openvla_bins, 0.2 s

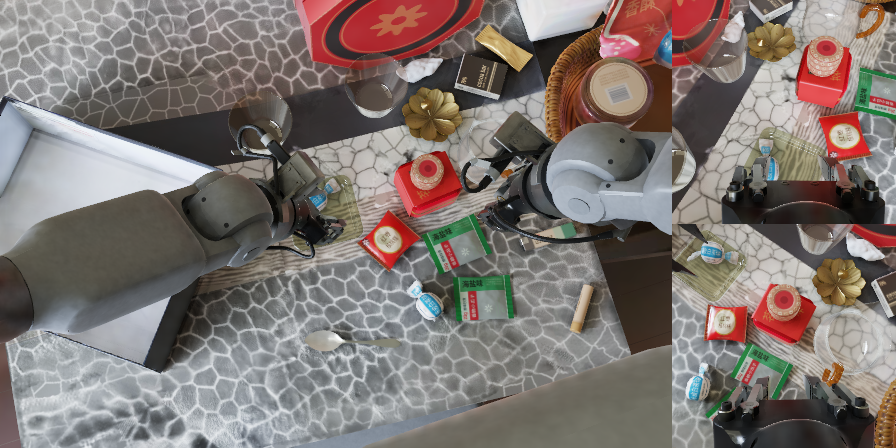R 206 -24 1122, -18 10 98, 62 -76 20, 36. L -7 -23 1170, 38 -6 92, 62 76 -21, 53. Camera 1200, 0 -25 -97

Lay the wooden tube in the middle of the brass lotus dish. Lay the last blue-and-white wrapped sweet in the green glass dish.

140 140 129 127 136 155 101 139 139 126 127 132 156 164
